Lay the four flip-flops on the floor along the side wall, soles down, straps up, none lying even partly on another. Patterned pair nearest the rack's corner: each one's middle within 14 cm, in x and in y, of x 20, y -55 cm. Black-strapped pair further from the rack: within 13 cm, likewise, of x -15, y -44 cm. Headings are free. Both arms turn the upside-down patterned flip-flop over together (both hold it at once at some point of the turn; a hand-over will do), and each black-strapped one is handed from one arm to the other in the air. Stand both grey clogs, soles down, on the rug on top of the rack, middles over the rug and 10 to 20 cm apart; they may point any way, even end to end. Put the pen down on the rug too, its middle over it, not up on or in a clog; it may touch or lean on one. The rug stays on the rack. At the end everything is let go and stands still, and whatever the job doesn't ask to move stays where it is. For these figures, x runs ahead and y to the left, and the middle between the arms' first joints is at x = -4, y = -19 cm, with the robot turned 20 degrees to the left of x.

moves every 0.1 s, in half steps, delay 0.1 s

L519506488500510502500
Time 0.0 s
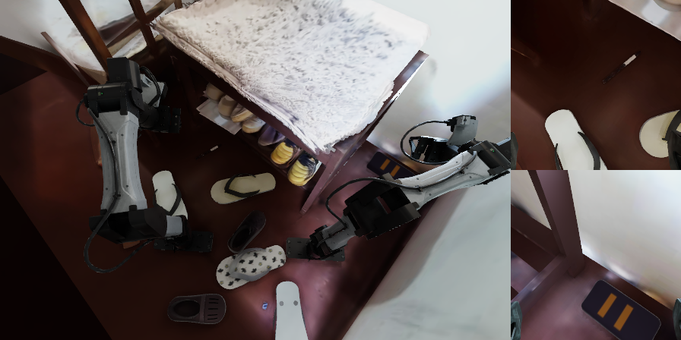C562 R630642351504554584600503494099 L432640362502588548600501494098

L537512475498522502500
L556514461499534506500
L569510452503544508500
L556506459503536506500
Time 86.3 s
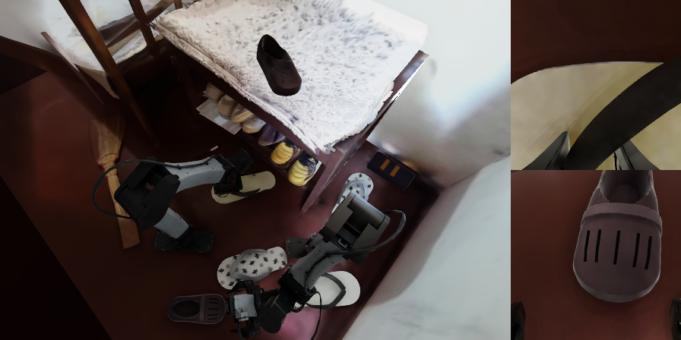C562 R484706239419555479479507598094 L476715342496598519597500523030

R474466499491512509500
R480474500493510509500
R488484503496506504500
R494490503
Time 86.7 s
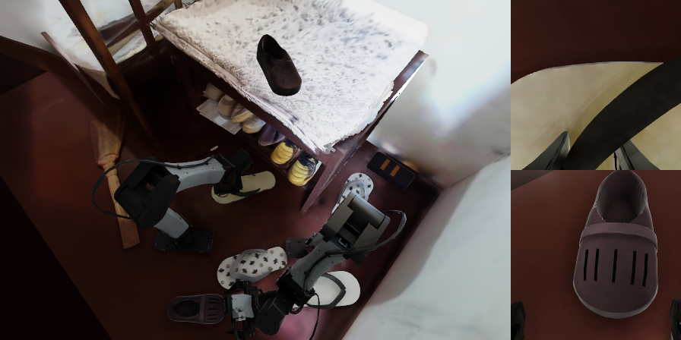C562 R482703239417552481482509598094 L476715342496598519597500523030

R496492498
R500494498
hold
hold
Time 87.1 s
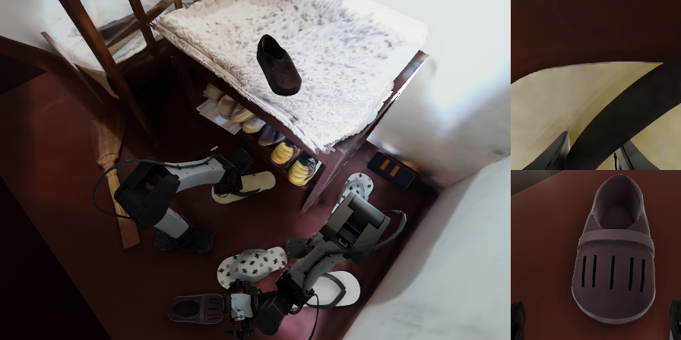C562 R481702239416551482484509598094 L476715342496598519597500523030

hold
hold
hold
hold
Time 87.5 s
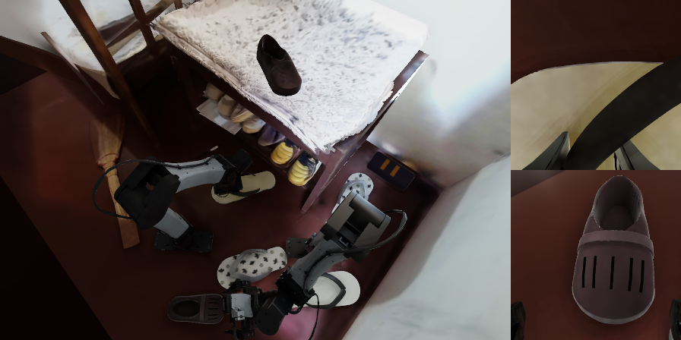C562 R481702239416551482484509598094 L476715342496598519597500523030

R486512500502502500500 L493488491
R474522501504504502500 L486476486
R462534502506504499500 L477454475
R462542506510504497500 L472438469
R464544504512506497500 L488446485504500496490
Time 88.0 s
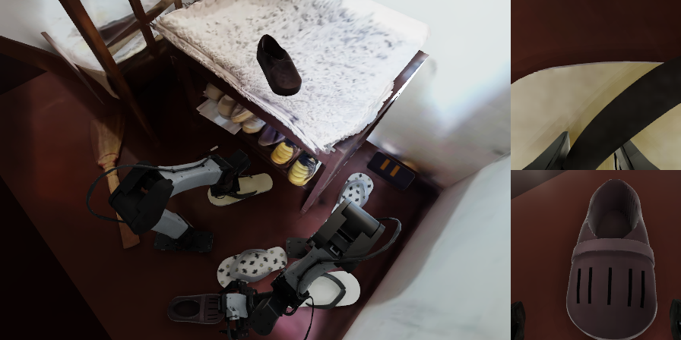C562 R477703239415549484487510599094 L473713339493598517597502523030

R466544498512506499500 L511460507509498489490
R466544500512506499500 L524472515508498485490
R468540506512508499500 L524474515506498485490
R477532507510506499500 L524474513506498485490
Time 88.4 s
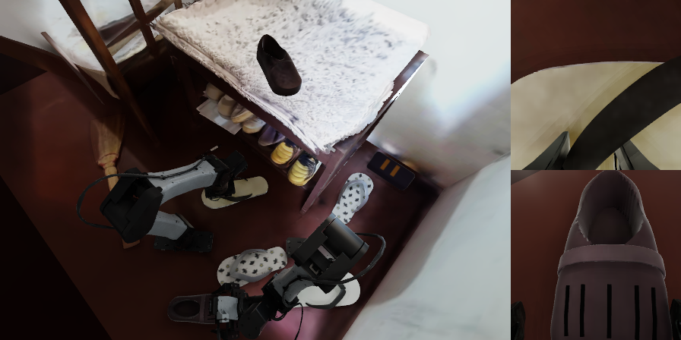C562 R471709239414550489491507599094 L468709336489598515597507522030

R481528506510506499500 L524474513506498485490
R484528504510504499500 L524476513507498487490
R484526504508504499500 L523480511505498487490
R487526506508504499500 L519484510503498490490
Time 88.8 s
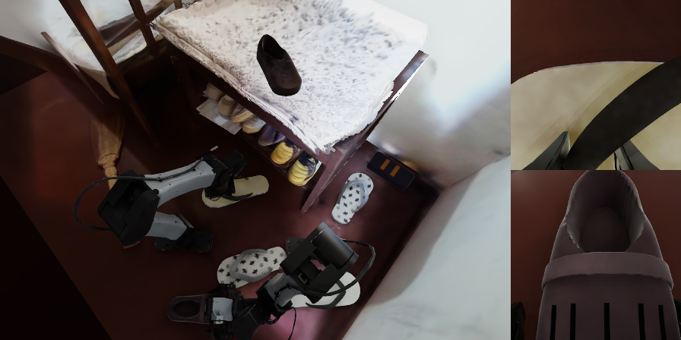C562 R467713239414551494496504600094 L469708336491598517598505522030

R491522505508502499500 L515488508503498492490
R493522505508502499500 L511492507
R491522505508502499500 L506496503
R491524505508502497500 L502498504
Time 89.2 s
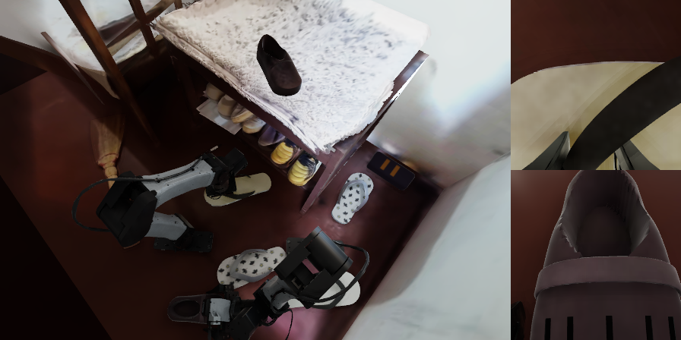C562 R465715239414551496498503600094 L471706337495598518598501522030

R495520505508502497500
R498518504506500497500
R501518506506500497460
R503518506506500497460
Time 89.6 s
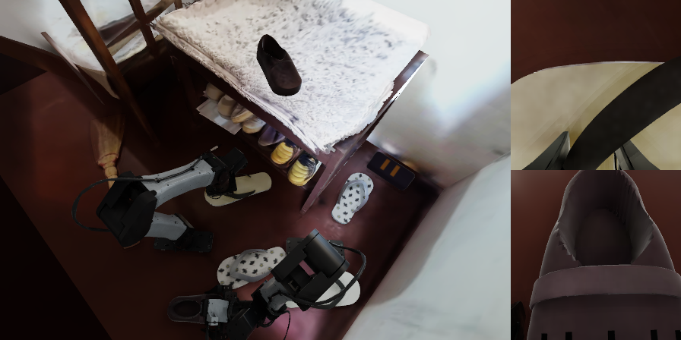C562 R464715239414550498499503600086 L471706337495598518598501522030

R504518504506498497460
R504518504506498497460
R504518504506498497460
R504516504505498495460
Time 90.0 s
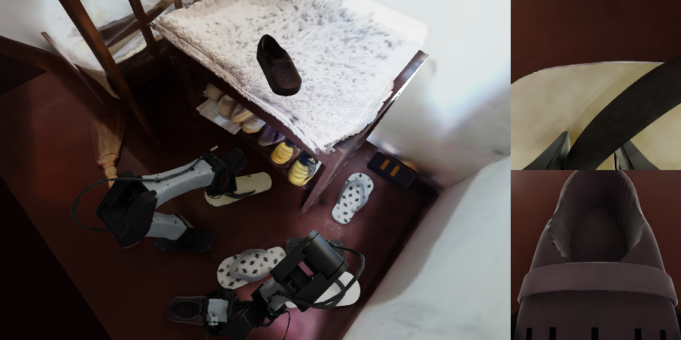C562 R463715239413550498499502600074 L471706337495598518598500522030

R506516503505498495490
R506514503505498495490
R506514503505498495490
R506514503505498495490
R506514503505498495490
R504514504505498495490
R506516503505498495490
R506516503505498495490
R506514503505498495490
R506516503505498495490
R506516503504498496490
R506516503505498495490
R506516503505498495490
R506492503505498495490
R506470503505498495490
R507440507504498500490
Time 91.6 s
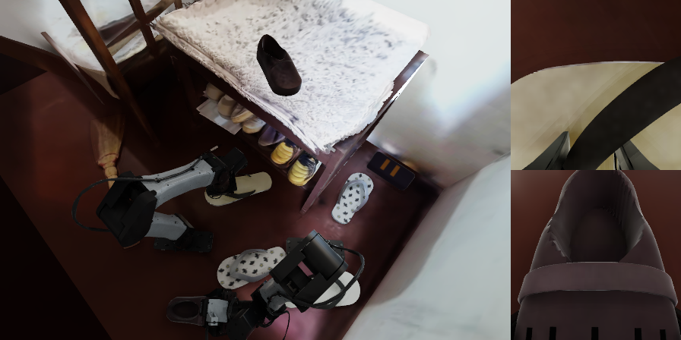C562 R463715239413550498499502600074 L471706337495598519598500522030

R510416513503500506490
R505396509497500512490
R504386516498502518490
R507388521499502522490
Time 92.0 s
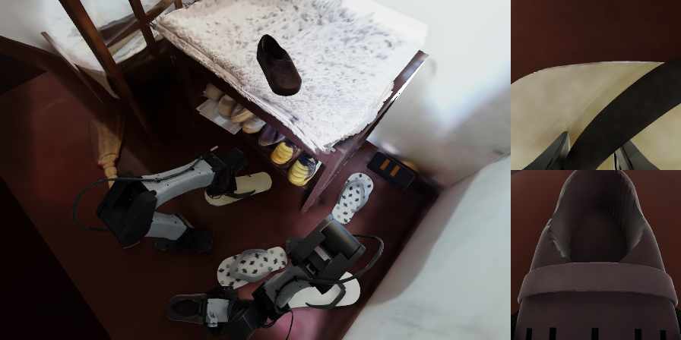C562 R465708241415553500498497600074 L471706337495598519598500522030

R509390527503504522490
R511420527504504516490
R514424531504504518490
R518420532506504517490
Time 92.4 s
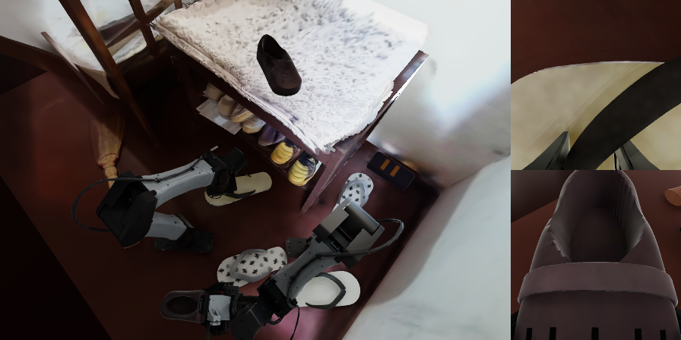C562 R465691243410544500499497600074 L471706337495598519598500522030

R521408540506506519490
R518428534506506517490
R518430534506506517490
R522430536508506517490
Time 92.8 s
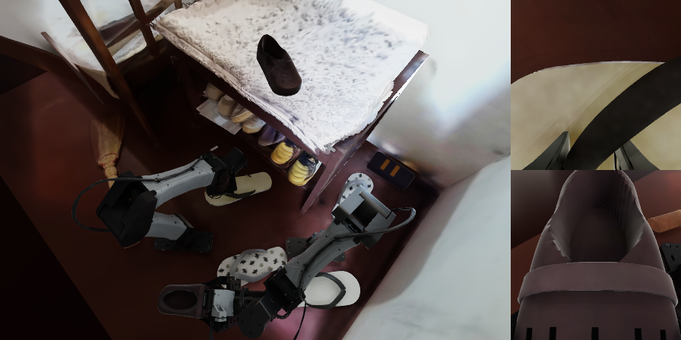C562 R467680246407537502500495600074 L471706337495598519598500522030

R525414539507506521490
R522430532504504518490
R522434532506504515490
R524432533508506515490
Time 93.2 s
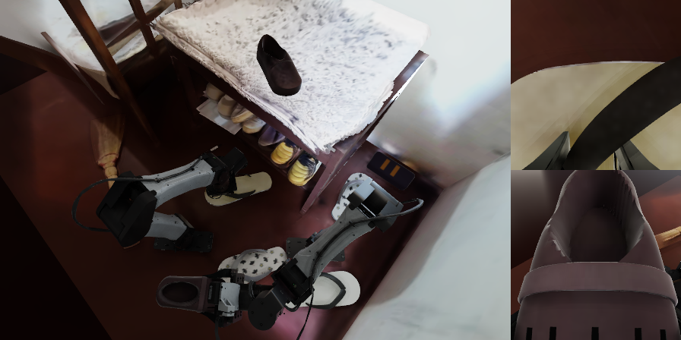C562 R469668251404528505503492600074 L471706337495598519598500522030

R526412535507506521490
R521424528504506520490
R521420528504506518490
R524416529504506520490
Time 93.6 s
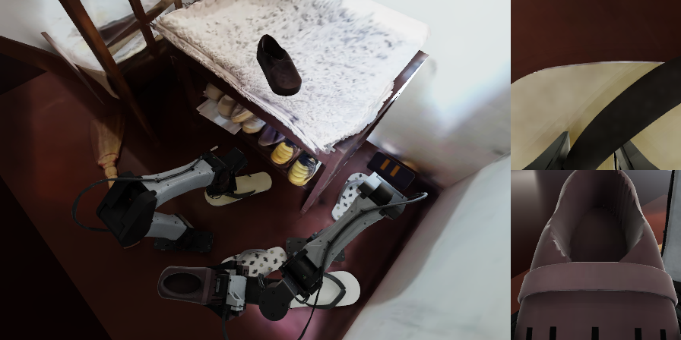C562 R472659255403521508506489599074 L471706337495598519598500522030

R526394531501506524490
R521404526499504522490
R525406523501504522490
R529408525502504520490
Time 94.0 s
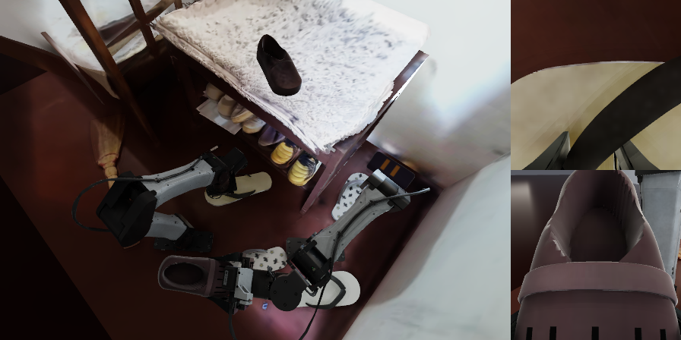C562 R475648259401512511509487599074 L471706337495598519598500522030

R534396528503506524490
R529410523498504520490
R531412525500504520490
R533410524500504520490
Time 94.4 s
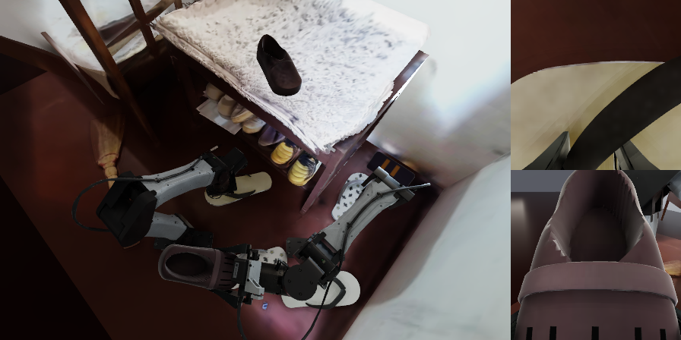C562 R478637263401504514513485598074 L471706337495598519598500522030

R539396528501504524490
R533412524498504520490
R535414526500504520490
R537412526502504520490
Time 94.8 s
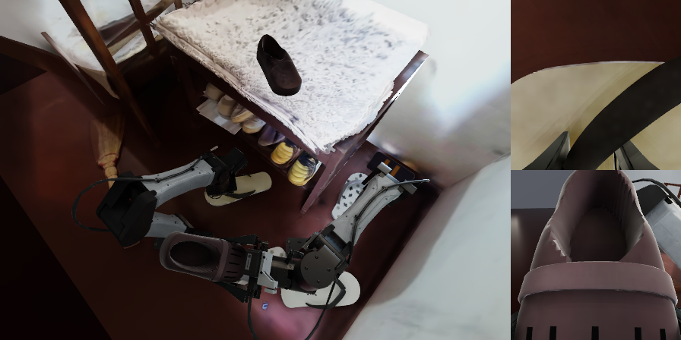C562 R481626266401495517517484597074 L471706337495598519598500522030

R544400529501504522490
R537414526498502520490
R539418528500502518490
R541418527502504518490
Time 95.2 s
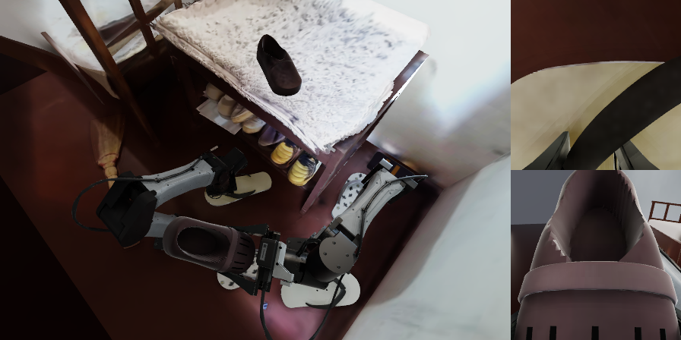C562 R485616269403487519521485597074 L471706337495598519598500522030

R548404531503504522490
R539422528502502518490
R540424530502504518490
R544418533502504520490
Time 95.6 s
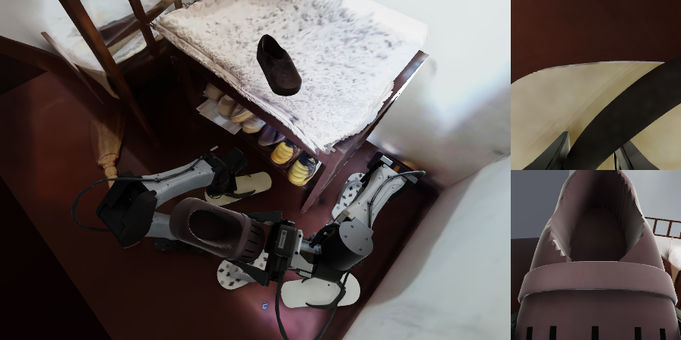C562 R491604273405478522526485595074 L471706337495598519598500522030

R548410533504504520490
R542428529504502516490
R542428533504504518490
R544424535502504520490
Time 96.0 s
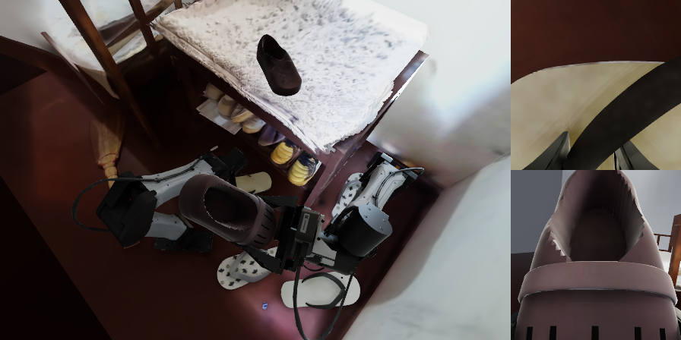C562 R495593277408470525530486594074 L471706337495598519598500522030

R549416539503506522490
R542430533504504518490
R536444532506504513490
R534452530504504514490
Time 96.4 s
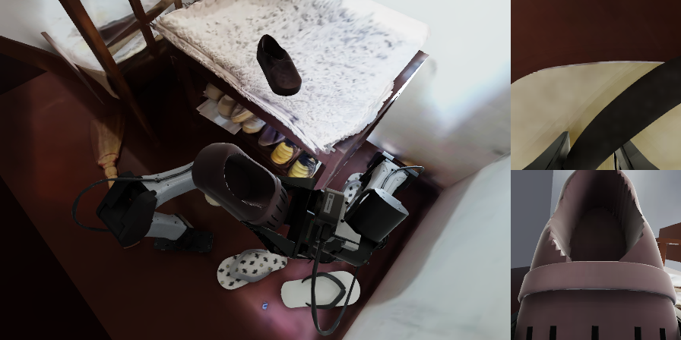C562 R500583282412463529536488593074 L471706337495598519598500522030

R534450532502504516490
R534454530502504516490
R531458527502502516490
R529462523502500514490
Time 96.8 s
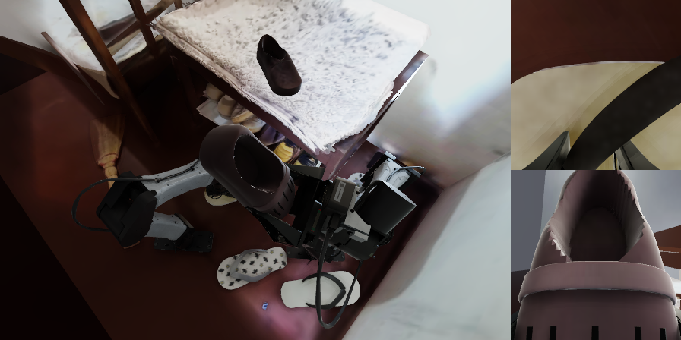C562 R502579286414461532540488591074 L471706337495598519598500522030

R529464521500498514490
R528464519500498514490
R528466519500498514490
R528464519502498514490
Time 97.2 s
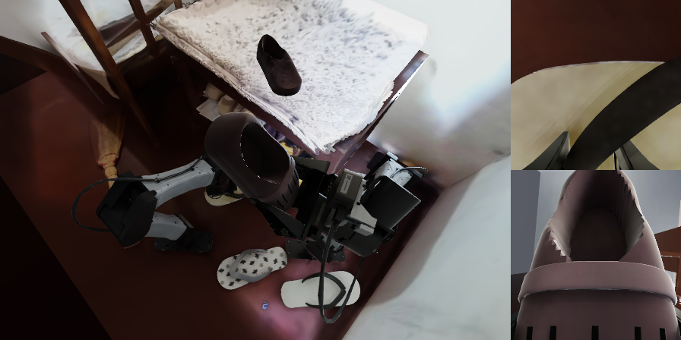C562 R504576288416459535543488590074 L471706337495598519598500522030

R526468517500496514490
R523472511500496514490
R519478506501494512490
R519480506501494512490
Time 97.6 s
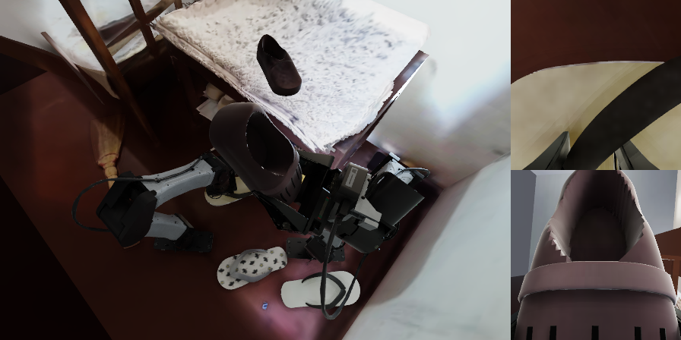C562 R505575290417458536545489589074 L471706337495598519598500522030

R519482504501494510490
R519482504501494510490
R515484504501494508490
R510488503501496506490
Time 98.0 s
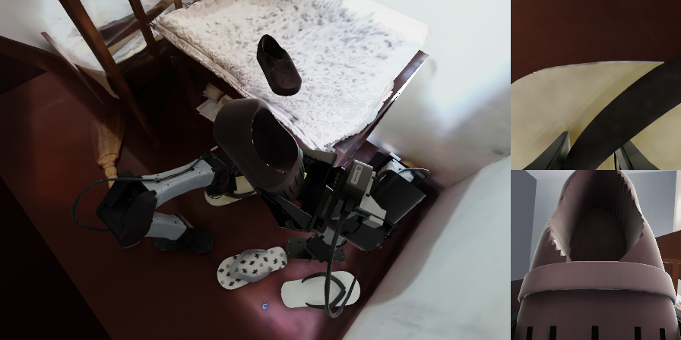C562 R506573290418455535544490589074 L471706337495598519598500522030

R506492501
hold
hold
hold
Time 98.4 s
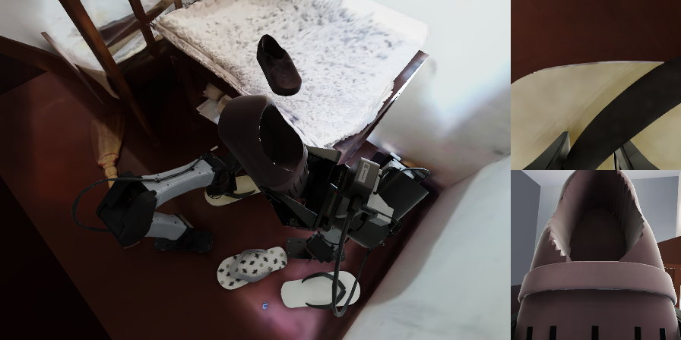C562 R507572290418453533543489590074 L471706337495598519598500522030

hold
R509492529495512505490 L505496493498508500490
R519482556493522509490 L510490485496516500490
R524476566491524511490 L514488482496520500490
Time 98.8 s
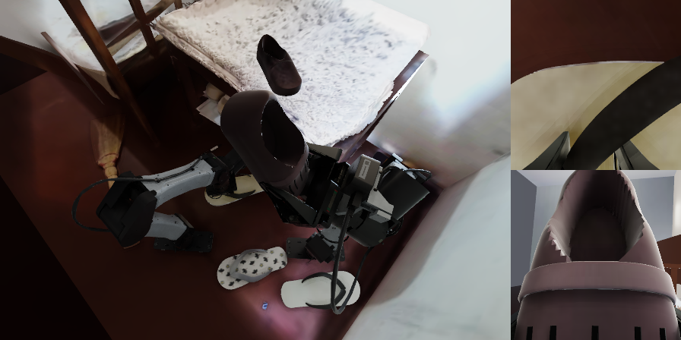C562 R507572291419453535544490589074 L471706337495598519598500522030

R524474570487524514490 L527482477496532498490
R521474572483524512490 L539476471496540496490
R515478557485516512490 L539476475496538496490
R509480555481514510490 L551476474495540493490
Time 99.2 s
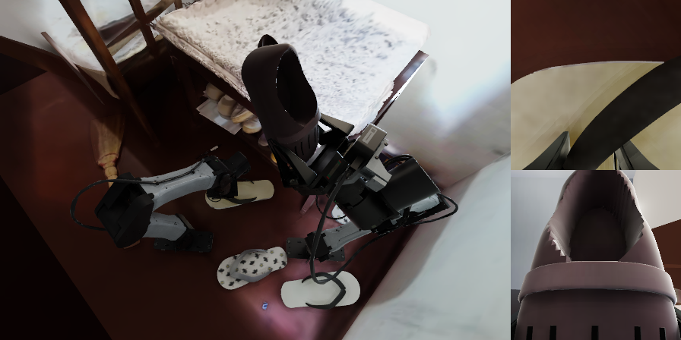C562 R513568307431453555564495576074 L473706333495598517600504508030

R499484559478514505490 L561476471493542491490
R491488547480510504490 L557476475493536489490
R496490551478510505490 L557478469490538487490
R503496562476514501490 L558480459488542487490
